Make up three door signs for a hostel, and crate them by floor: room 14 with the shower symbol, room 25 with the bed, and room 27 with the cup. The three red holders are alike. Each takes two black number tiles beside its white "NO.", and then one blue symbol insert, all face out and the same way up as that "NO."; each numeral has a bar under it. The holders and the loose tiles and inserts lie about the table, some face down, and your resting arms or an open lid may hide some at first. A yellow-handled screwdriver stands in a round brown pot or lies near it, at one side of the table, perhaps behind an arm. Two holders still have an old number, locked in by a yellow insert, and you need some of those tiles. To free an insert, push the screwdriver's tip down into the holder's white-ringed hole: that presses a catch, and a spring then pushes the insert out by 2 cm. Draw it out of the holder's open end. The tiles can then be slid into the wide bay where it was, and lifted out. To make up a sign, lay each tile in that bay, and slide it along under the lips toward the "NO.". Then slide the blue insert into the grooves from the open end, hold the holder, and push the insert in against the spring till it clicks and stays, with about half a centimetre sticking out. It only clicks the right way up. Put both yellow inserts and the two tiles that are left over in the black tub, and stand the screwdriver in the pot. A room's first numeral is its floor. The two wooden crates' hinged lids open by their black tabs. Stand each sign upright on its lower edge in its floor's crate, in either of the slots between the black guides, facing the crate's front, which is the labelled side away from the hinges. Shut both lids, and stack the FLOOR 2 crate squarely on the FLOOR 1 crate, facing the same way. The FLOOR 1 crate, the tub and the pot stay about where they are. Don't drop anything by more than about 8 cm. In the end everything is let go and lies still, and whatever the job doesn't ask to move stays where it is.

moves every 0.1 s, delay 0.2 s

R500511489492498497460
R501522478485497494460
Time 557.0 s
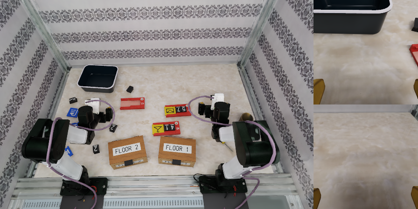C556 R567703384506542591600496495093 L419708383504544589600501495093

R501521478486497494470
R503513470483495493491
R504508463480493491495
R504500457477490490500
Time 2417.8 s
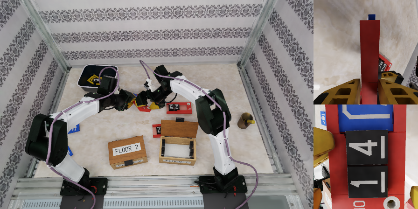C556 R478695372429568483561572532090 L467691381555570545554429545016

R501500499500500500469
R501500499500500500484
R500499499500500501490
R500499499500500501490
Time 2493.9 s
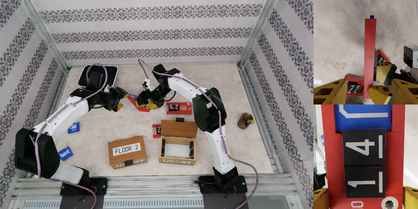C556 R477695372430567476560574531070 L458680375549574545552433553044

L504506503
L506508505499502500500
L505508506
L505507505
L504507504
L503507503
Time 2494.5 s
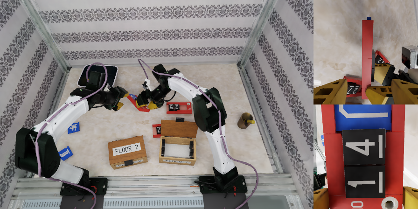C556 R477695372430567476560574531070 L458680375550574545552433553044

L503507503
L503507503
L503506502
L503502501
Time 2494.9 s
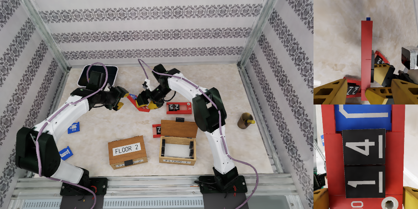C556 R477695372430567476560574531070 L458682376549575545552434553044

L502498501
L502497501
L501497501
L501497501
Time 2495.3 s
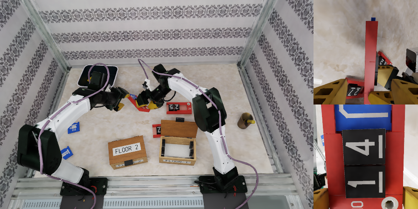C556 R477695372430567476560574531070 L459683376549575544553434554044

L501498501
hold
hold
hold
L505501507503499499500
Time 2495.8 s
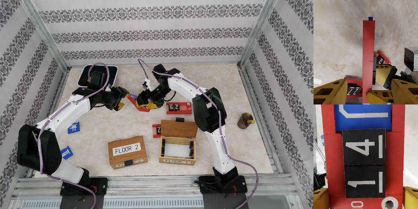C556 R477695372430567476560574531070 L459682376550575544553434553044

L510503513507497499500
L513509512507497499500
L511516508504496500500
L505523504500495501500
L500526502498494502500
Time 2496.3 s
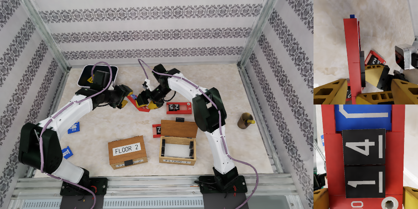C556 R477695372430567476560574532070 L465681379554569548553428545044

L497522500497494502500
L496520499497495502500
L496520499497495503500
L496523498496495503500
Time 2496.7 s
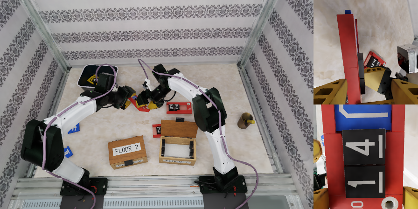C556 R477695372430567476560574532070 L466684380554569548552428545044

L496525497495495503500
L495524497495495503500
L494521497495495503500
L493519497496495503500
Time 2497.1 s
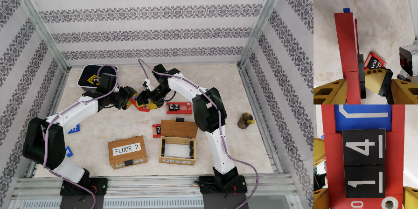C556 R477695372430567476560574532070 L468686381554569547553428545044

L493518497496495503500
L493517496496495503500
L493517496496495503500
L493517496496495503500
L493516496496496503500
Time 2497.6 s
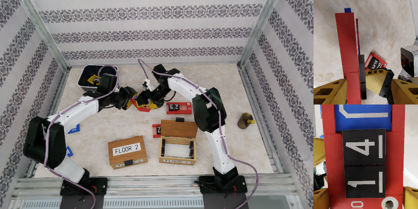C556 R477695372430568476560573532070 L468687381554570548552428546044

R499498498 L495514496496497503500
R499498498 L497508497497499501500
R500498499
L499497499
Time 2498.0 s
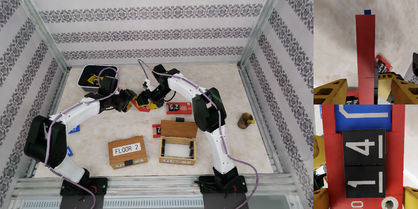C556 R477695372430567476560574532070 L466692380550573547553431550044

L499497499
L499497499
L499497499
L499497499
L499497500
L500497500
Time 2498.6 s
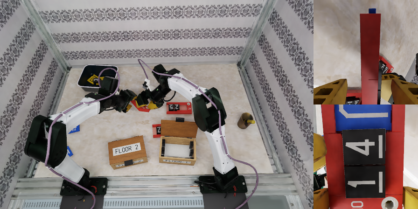C556 R477695372430567476559574532070 L466692380550573546553432551044

L501496500
L501496500
L501496501
L501496501501500500464
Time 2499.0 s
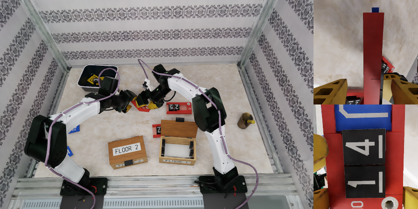C556 R477695372430567476559574532070 L466692379550574546553432551044

L501496501501500500464
L501496501501500500481
L499497501501499500492
L499497501501499500493
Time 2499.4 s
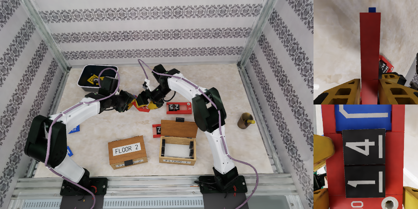C556 R477695372430567476559574532070 L466692380550573546553432551016

L499498501501499500493
L499497501
L500498500
R501500500500500499522 L500497500
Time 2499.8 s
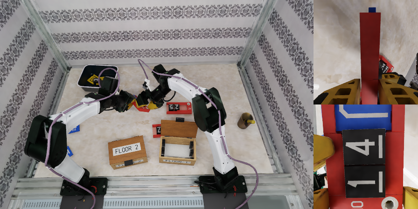C556 R477695372430567476559574532070 L466692380550573546553432551016

R501500500500500499522 L500497500
R501500500500501499515 L500497502
L501496503
L501496503
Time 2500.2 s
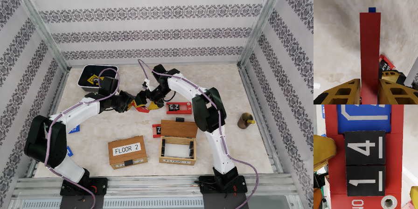C556 R477695372430567475559574532090 L466692379550574545553433552016

L502496503
R510496499498500498500 L502497503
R520492497497499497500 L502498503
R526484500498499497500 L501498503
R529478504500499498500 L501498503
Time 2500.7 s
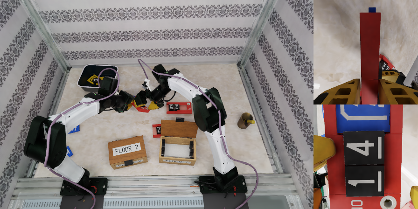C556 R478695372430567475559574532091 L466692379550574546553432552016

R526473507 L501499502
R519477503
R515483501503498500500
R512489500505499500500
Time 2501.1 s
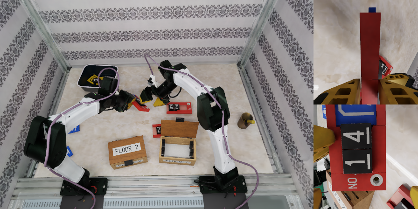C556 R485689376430567477559573533091 L466691380550573547552431550016

R510492501505499500500
R506498499
R502506498
R499512496498499498500
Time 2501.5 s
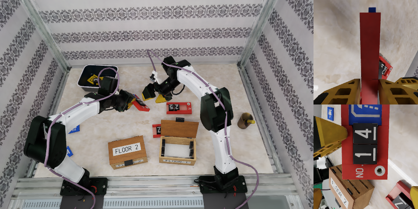C556 R487685375429567479558573537091 L466691380550573547552431550016

R496512497
R495511498
R494512497
R495512496
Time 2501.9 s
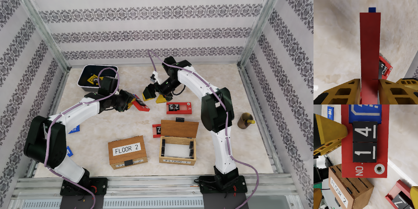C556 R487685375429567479558573537091 L466691380550573547552431550016

R496510497
R497508498
R498507498
R498507498
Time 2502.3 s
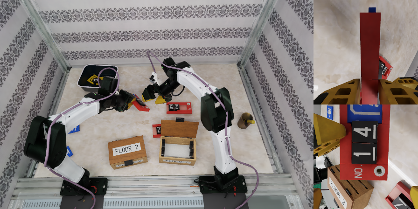C556 R487686375429567479558573537091 L466691380550573547552431550016

R498507498
R498507498
R499506499
R500506500
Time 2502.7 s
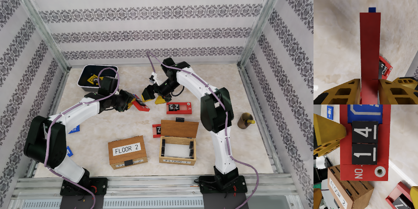C556 R486687374429567478558573537091 L466691380550573547552431550016

R501505501
R501505501
R501505501
R501505501
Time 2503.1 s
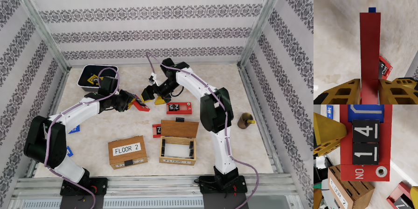C556 R486687374429567478558573537091 L466691380550573547552431550016

R501504501
R501504501
R500504500
R500504500
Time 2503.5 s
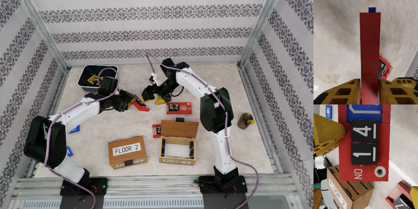C556 R486687374430568478559572537091 L466691380550573547552431550016

R500503500
R500503500
R500503501
R500503500
R500503501
R500502500
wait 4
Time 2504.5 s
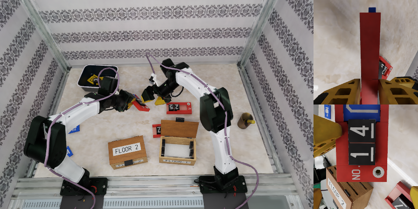C556 R486688374430568478559572536091 L466691380550573547552431550016

R493502502499501500500
R486505503497502501500
R482507502497502501500
R480506501
R482500501
R485498501
R489498502
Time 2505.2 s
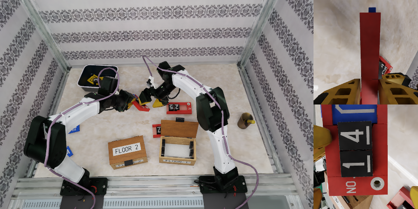C556 R482692374431568476560573533091 L466691380550573547552431550016

R491501500500500501500
R492504498
R492505497
R492505496
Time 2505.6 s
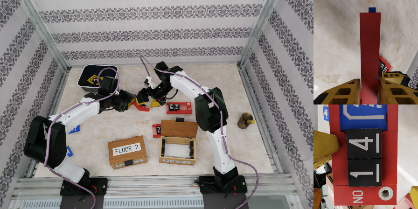C556 R479692374430567477559573533091 L466691380550573547552431550016

R494504497
R496502498
R497499500
R498499500
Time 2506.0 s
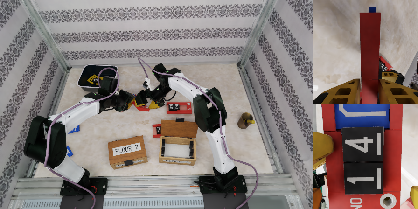C556 R478694373430567476559573533091 L466691380550573547552431550016

R498499500
R498499499
R498499499
hold
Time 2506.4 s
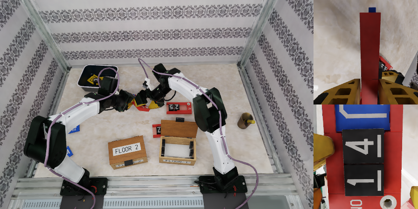C556 R477694373430567477559574533091 L466691380550573547552431550016

hold
hold
hold
hold
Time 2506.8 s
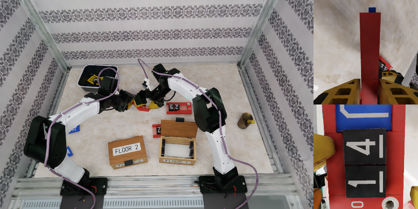C556 R477694372430567477559574533091 L466691380550573547552431550016

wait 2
R500498500500500500469
R501499500499500500469
R501499500499500500483
R500498500499500500490
R500498500499500500490
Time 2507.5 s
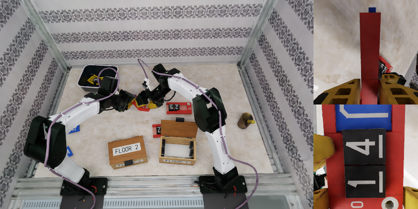C556 R477695372430567477559573533070 L466691380550573547552431550016

R500498500499500500490
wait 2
R500498501 L500501500500500500522
R500498501 L500501500500500500522
R500498501 L500501500500500500515
R499496502
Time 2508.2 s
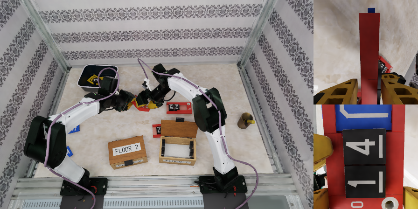C556 R477695372430568475560573532070 L466691380550573547552431550036

R499495503
R499496502
R499497501 L493499491497501501500
R500498501 L486496483494501502500
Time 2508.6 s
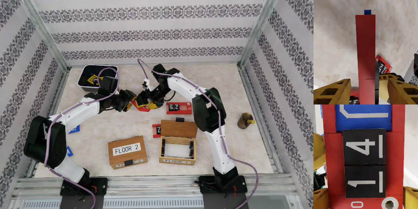C556 R477695372430567476560573532070 L466691380550572547552431550036

R500498501 L480486475494502503500
R500498501 L476476471494502502500
R499498500 L478470471496503501500
R499498500 L485472482497504500508
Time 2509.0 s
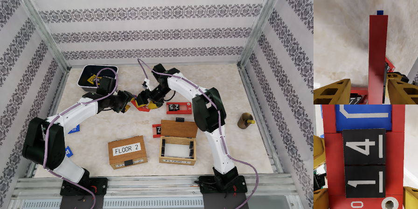C556 R477695372430567476560573532070 L462689376548575545553434554036

R499498500 L491476492498504499508
R499498501 L494477500500503498500
L496479501500503498500
R499498501 L498484499500503499500
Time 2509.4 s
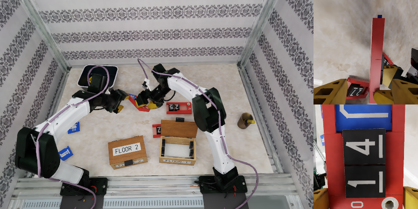C556 R477695372430567476560573532070 L457683375548576545552435555044

L502489498500504499500
L505495498500504499500
L507498499499504499500
L509500500500504499500
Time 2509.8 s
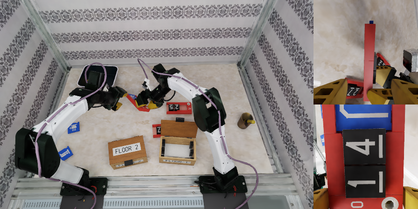C556 R477695372430567476560573532070 L456681376548575546552434555044

L510502502500504499500
L509500503500504499500
L508499502501504499500
L508497500501503499500
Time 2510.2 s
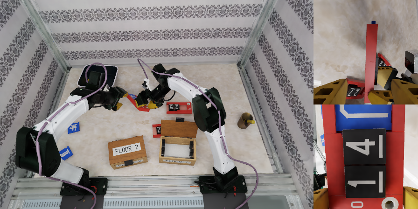C556 R477695372430567476560573532070 L457682376547576545552435555044

L508494500501503499500
L507495500501503499500
L506495500501503499500
L505495500501503499500
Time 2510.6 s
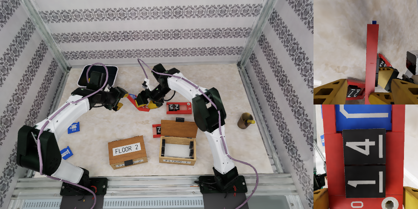C556 R477695372430567476560573532070 L457683376548576545552435555044

L505495500501503499500
L504496500
L503498500
hold
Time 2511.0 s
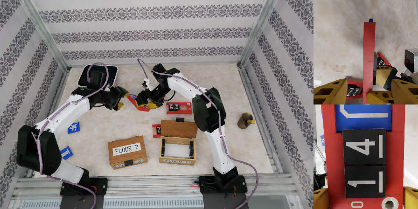C556 R477695372430567476560573532070 L458681376549575545552434553044

hold
hold
hold
L505503505502499498500
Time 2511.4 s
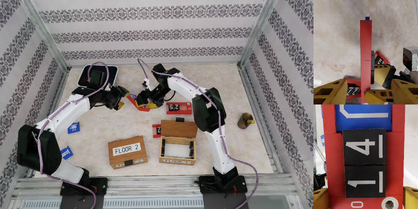C556 R477695372430567476560573532070 L459681377550575544553433553044

L511505511505499496500
L513511511504499496500
L512518509502499497500
L508523504499498498500
L505523501498498498500
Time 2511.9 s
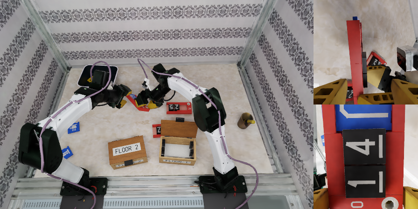C556 R477694372430567476559574532070 L463682380552571547553430548044

L502518500498497498500
L501516500498497499500
L502516500497497499500
L502519499496497500500
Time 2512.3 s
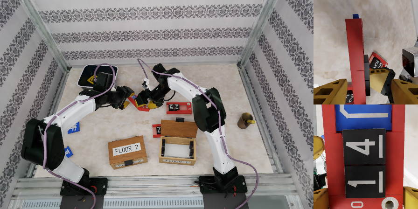C556 R477694372430567476559574532070 L464685380553571546553429548044

L501520498496497500500
L500519499496497500500
L498516498497497500500
L497514498497497500500
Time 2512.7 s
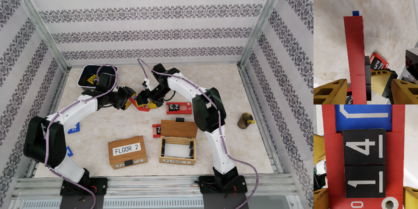C556 R477694372430567476559574532070 L466687381554571545553430548044

L497512497497497500500
L497512497497497500500
L497512497497497500500
L497512497497497500500
L497511497498497500500
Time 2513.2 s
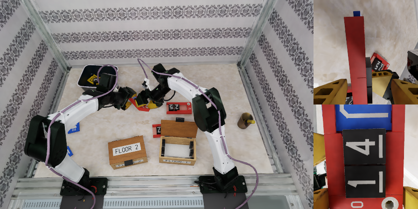C556 R477694372430567476559574532070 L466688381554571545553430548044

L498507498
L498503500
L499499502
L498498502
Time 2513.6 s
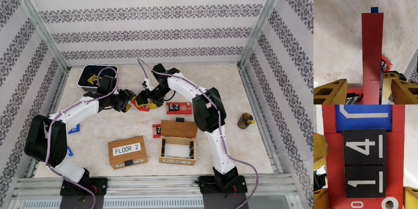C556 R477694372430567476559574532070 L466691380553572544551431551044

L498499501
hold
hold
L499500500500500501464
L499499500500500501464
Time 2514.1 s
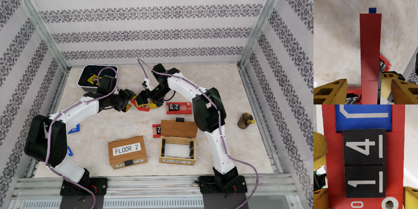C556 R477694372430567476559574532070 L466691380553572545551431551044

L499499500500500501481
L499499500500500501493
L499500500500500501493
L499499500500500500493
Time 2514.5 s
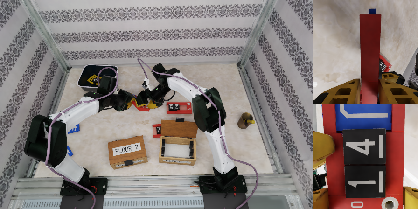C556 R477694372430567476559574532070 L466691380553572545551431551016

hold
hold
R500500500500500500522
R500500500501500500522
R501501500500500499515
